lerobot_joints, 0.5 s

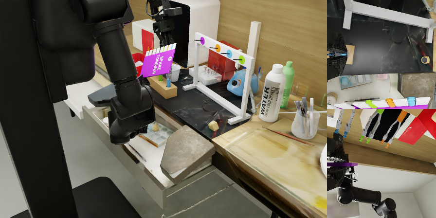R joints -8 -26 85 -73 72 65 -73, 262 -9 150, 54 62 57, -79 13 60, 7. L joints -95 31 -91 -109 63 67 -28, 412 -5 204, 0 -33 -94, -100 -2 0, 4. Camera -380 -1075 737, 49 70 -52, 81 -58 -1
{"right_j1.pos": -7.8, "right_j2.pos": -25.6, "right_j3.pos": 84.8, "right_j4.pos": -73.5, "right_j5.pos": 72.4, "right_j6.pos": 65.0, "right_j7.pos": -73.5, "right_grip.pos": 7, "left_j1.pos": -94.8, "left_j2.pos": 30.8, "left_j3.pos": -91.5, "left_j4.pos": -108.9, "left_j5.pos": 63.3, "left_j6.pos": 67.2, "left_j7.pos": -27.9, "left_grip.pos": 5}

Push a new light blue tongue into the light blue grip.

{"right_j1.pos": -7.8, "right_j2.pos": -25.6, "right_j3.pos": 84.8, "right_j4.pos": -73.5, "right_j5.pos": 72.4, "right_j6.pos": 65.0, "right_j7.pos": -73.5, "right_grip.pos": 0, "left_j1.pos": -94.0, "left_j2.pos": 30.7, "left_j3.pos": -92.0, "left_j4.pos": -108.5, "left_j5.pos": 62.7, "left_j6.pos": 66.5, "left_j7.pos": -27.5, "left_grip.pos": 0}
